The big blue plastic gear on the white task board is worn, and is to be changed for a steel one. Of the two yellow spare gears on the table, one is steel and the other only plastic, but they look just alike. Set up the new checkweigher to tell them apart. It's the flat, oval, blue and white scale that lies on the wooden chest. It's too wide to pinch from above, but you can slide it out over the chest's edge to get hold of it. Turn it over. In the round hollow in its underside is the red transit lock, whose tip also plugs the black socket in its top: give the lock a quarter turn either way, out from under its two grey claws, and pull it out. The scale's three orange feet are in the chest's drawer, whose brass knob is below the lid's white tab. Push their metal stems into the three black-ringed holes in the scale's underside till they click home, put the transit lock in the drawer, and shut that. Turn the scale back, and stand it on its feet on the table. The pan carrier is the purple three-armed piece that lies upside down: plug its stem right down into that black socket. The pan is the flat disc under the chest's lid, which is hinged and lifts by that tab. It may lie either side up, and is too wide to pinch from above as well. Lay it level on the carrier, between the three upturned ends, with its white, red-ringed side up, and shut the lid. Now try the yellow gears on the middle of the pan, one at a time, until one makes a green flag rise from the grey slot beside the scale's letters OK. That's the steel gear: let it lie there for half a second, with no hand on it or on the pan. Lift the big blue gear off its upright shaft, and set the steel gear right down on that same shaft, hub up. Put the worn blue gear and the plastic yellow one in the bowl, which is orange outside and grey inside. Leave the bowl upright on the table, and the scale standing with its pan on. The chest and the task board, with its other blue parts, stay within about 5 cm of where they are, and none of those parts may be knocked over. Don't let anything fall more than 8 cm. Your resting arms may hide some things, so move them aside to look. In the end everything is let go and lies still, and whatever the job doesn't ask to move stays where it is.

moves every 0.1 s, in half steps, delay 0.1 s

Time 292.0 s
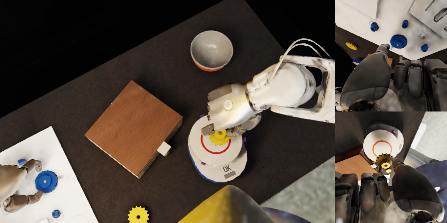C573 R530694294502600491598497482024e629632282 L413723268520598503483500599050e417640174

hold
hold
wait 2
L502504501
L502506501
L502508501
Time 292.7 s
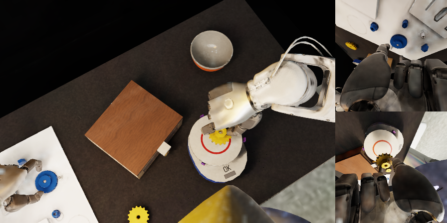C573 R530693294502600491598497482024e629632282 L413724268520598504483500599050e417641174

L500508500
L500506500
L502506501498498499500
L502508501
L500508500
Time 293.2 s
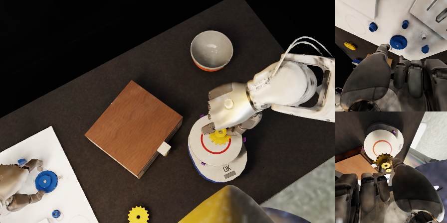C573 R530693294502600491598497482024e629632282 L414725269520598503482500598050e417641175

L500508500
L502506501
L502506501
L500508500
L501508498
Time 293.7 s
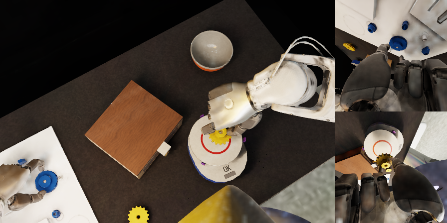C573 R530693294502600491598497482024e629632282 L414727269520598503482501598050e417642176

L503508500
L502506501
L500506500
L500508500
L500508500
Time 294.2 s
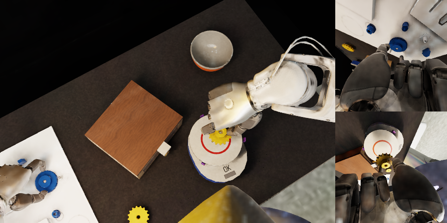C573 R530693294502600491598497482024e629632282 L414729269520598503482501598050e417643177

L500508500
L500506500
L501506498
L501508498
L500508500
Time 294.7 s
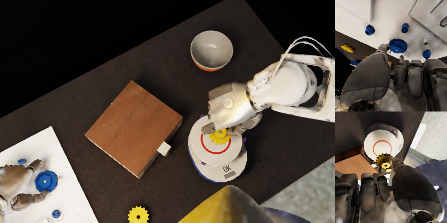C573 R530693294502600491598497482024e629632282 L414730269520598503482501598050e417644177

L500508500
L501508498
L501506498
L500506500
L500506500
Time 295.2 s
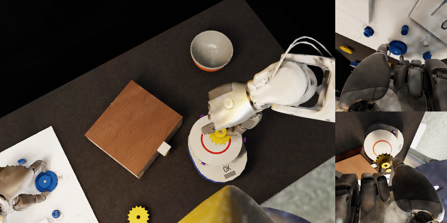C573 R530693294502600491598497482024e629632282 L414732269520598503482501598050e418644178

L500506500
L500506500
L501506498
L501504498
L500500500
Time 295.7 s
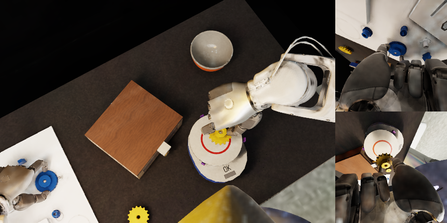C573 R530693294502600491598497482024e629632282 L414733269520598504482500598050e418645178

hold
L501500498
L500498497
hold
hold
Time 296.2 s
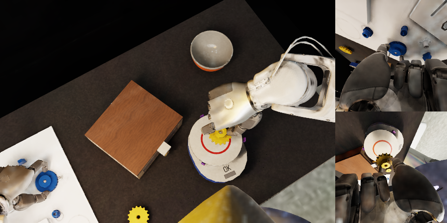C573 R530693294502600491598497482024e629632282 L414733269520598503482500598050e418645178

hold
hold
L503498500500500500460
L507496500502500501460
L503498500500500500472
L502500501500502500473
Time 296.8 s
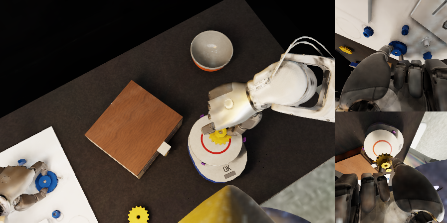C573 R530693294502600491598497482024e629632282 L414732269520598503482500598030e418645178

L502500501500500500473
hold
L502484501
L500470500
L500464500
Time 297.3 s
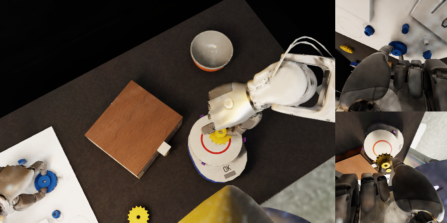C573 R530693294502600491598497482024e629632282 L414730269520598503482500598030e417643177

L500466500
L500442500
L500416500
L497408500
L498408499
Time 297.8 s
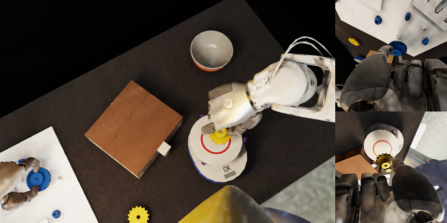C573 R530693294502600491598497482024e629632282 L415714269520598503482500598030e416638172

L497448500
L499488502
hold
hold
L513500512500504500490e500502510
L547498543501510498490e498506539
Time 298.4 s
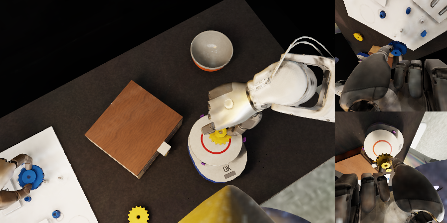C573 R530693294502600491598497482024e629632282 L415705269520598503483500598030e416635170

L591494579501518498490e500510573
L630492601501526498490e505514599
L656488605501530498490e516514612
L666484596502530501490e524510614
L659480575502528504490e531504601
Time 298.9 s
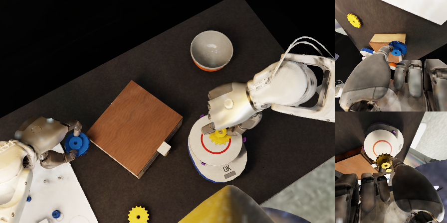C573 R530693294502600491598497482024e629632282 L446703292521598500503499600030e418637191

L629484552500522503490e530500580
L578490529500514500490e521500548
L528496509e508500516
L504500501
hold
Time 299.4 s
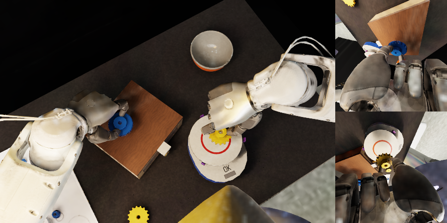C573 R530693294502600491598497482024e629632282 L468700301520598497517499598030e424638207

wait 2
L513512512e509506514
L547540538e529522547
L574560551e549532567
L568548539e543526553
L531518516e519512522
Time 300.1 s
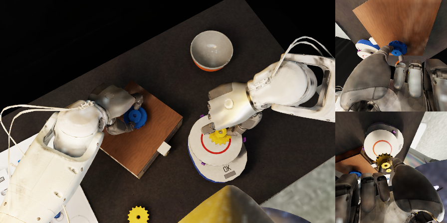C573 R530693294502600491598497482024e629632282 L478709309520598497517499599030e429642215

L506502502
hold
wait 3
R498502506e499500502
R495508524499506502490e492502507
R491516548497516500490e486504512
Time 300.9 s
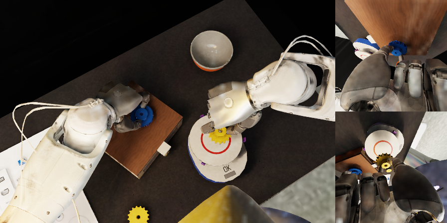C573 R529693295501600491598497481024e628632282 L481710310520598497517499598030e431643217

R487522570496522502490e478508519
R485528589496526502490e473510522
R487534603496530502490e466512525
R491538611496534502490e462514527
R496542615496536502490e461516525
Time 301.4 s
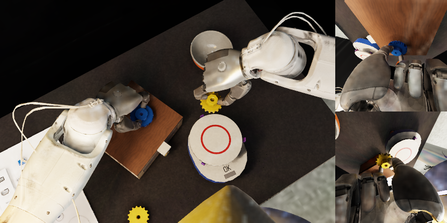C573 R526701319497599488590498458024e621634288 L481710310520598497517499598030e431643217

R501542618498538503490e456518525
R506542615499538502490e458518523
R512540607500536500490e457520520
R514536594502532501490e461518515
R516532582502528501490e465516513
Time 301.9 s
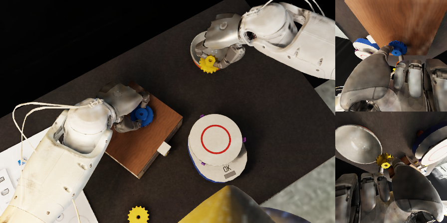C573 R528711350491599489570499429024e611639293 L481710310520598497517499598030e431643217

R517526568502524501490e470514510
R512518547502518501490e480510507
R508512526500510500490e488506503
R502506507e494504501
hold
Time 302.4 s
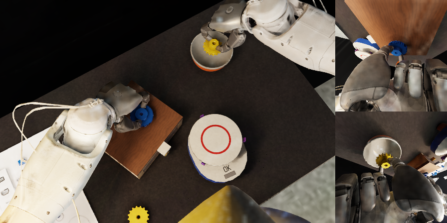C573 R532716364488599492557500418024e605642296 L481710310520598497517499598030e431643217

hold
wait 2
R500512500
R500524503
R499528502503500500490
R498518499
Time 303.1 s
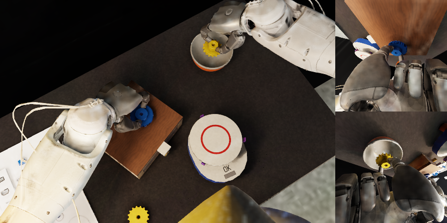C573 R532720364488599492557500418024e603643296 L481710310520598497517499598030e431643217

R500518500
R499524502
R500526500
R500526500
R498526499
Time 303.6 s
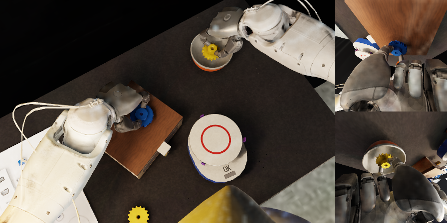C573 R532726364488599493557501418024e601646296 L481710310520598497517499598030e431643217

R498524499
R498514499500500500516
R498504499500500500516
R500500500500500500514
hold
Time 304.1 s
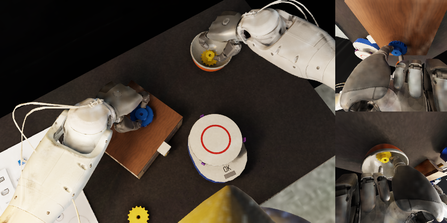C573 R532729364489599493557501418034e600647296 L481710310520598497517499598030e431643217

hold
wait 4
R500466500
R500430500
R500412503
R502410501
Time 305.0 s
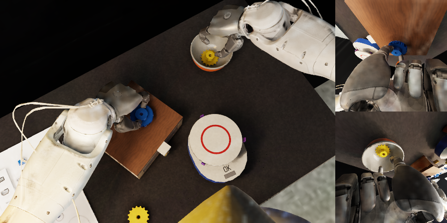C573 R532720364489599493557501418035e603643296 L481710310520598497517499598030e431643217

R502408501
R502406501
R499446502
R499488502
hold
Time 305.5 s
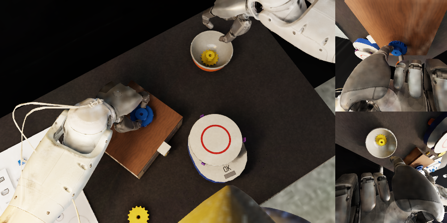C573 R532701364488599493557501418035e609636295 L481710310520598497517499598030e431643217

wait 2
L502512501502500501490
L502524501504500501490
L502518501
L500510500
L502510501
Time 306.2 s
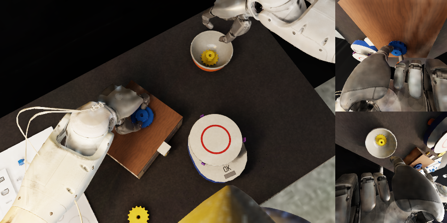C573 R532701364488599493557501418035e609636295 L481713310519598499517497598030e432645217

L500506500500500500521
L499500502500500500521
L497498500500500500517
L498496499
L498464499
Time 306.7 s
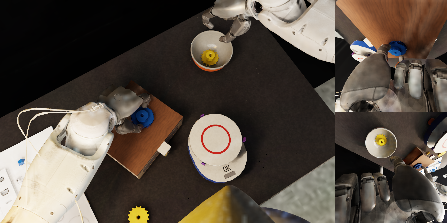C573 R532701364488599493557501418035e609636295 L480714310519598499517497599046e432644217

L497432500
L496412502
L498402499
L500444500
L499488502
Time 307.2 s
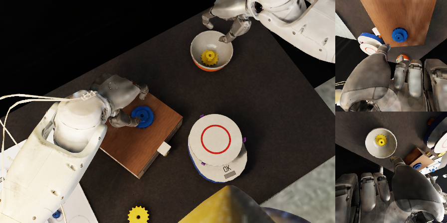C573 R532701364488599493557501418035e609636295 L480695310519598499517497598046e428637215

hold
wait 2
L493498492e495498494
L476490469e480496470
L453480442499502502500e465492441
L438474420e456490416
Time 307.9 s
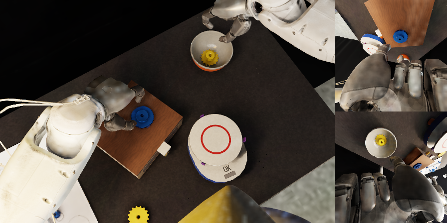C573 R532701364488599493557501418035e609636295 L477693305519598499518498598046e425636209

L432468404498502503500e456486396
L436466392499502504500e463484387
L447466395499502504500e473484387
L458470403498502506500e484486398
L471478423500500507500e493488420
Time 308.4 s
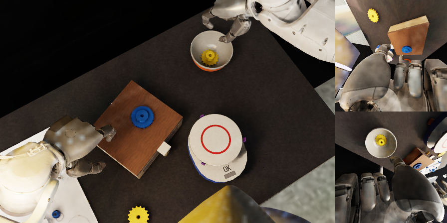C573 R532701364488599493557501418035e609636295 L462685279515599497521500598046e416632184

L484488455e497492450
L494494485e499496482
L498498496
hold
hold
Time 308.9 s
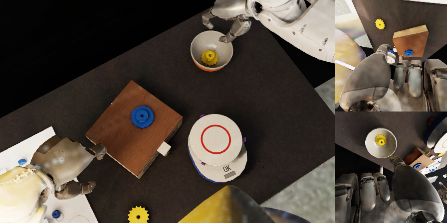C573 R532701364488599493557501418035e609636295 L459682270513599497520500598046e415631173

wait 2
L504524495e501506498
L511586476499500504500e502522491
L528646446498502506500e504538481
L553670417499506502500e507546475
L572658399500506497500e510544470
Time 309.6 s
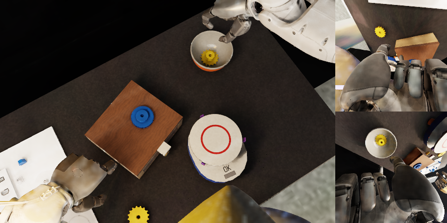C573 R532701364488599493557501418035e609636295 L463705262510599497522501598046e416636171

L574616403499506494500e509536472
L552566434499504494500e507522480
L521524473e503508492
L504504495
hold
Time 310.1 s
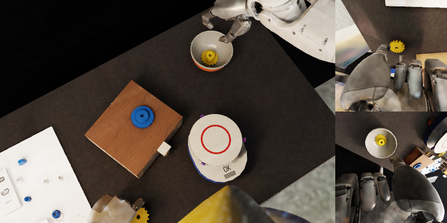C573 R532701364488599493557501418035e609636295 L476726245513599496526501597046e418643166

hold
hold
L499506504502500501528
L500514507503500500528
L502516504501500498512
L502516501
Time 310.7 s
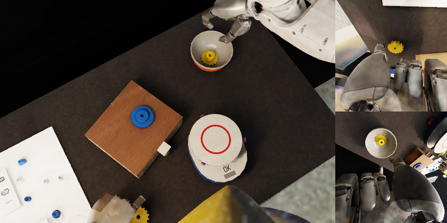C573 R532701364488599493557501418035e609636295 L476728246513599497526500597072e418644167

L500518500
L501522498
L503524500
L504526501
L506514499500500500460
